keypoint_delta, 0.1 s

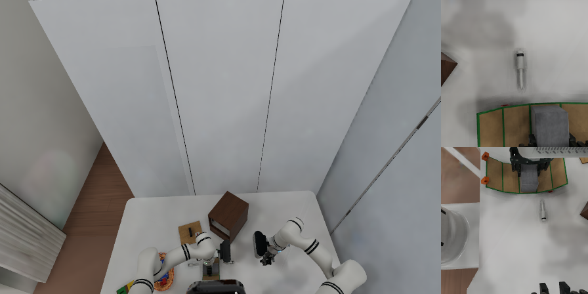R 160 1116 345, -24 97 0, -4 -1 100, 18. L -89 1232 336, 0 100 -1, 3 -1 -100, 40. Camera 1271, -2 72 69, 100 3 0

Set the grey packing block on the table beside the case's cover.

R500500500 L500497500500499513501499488
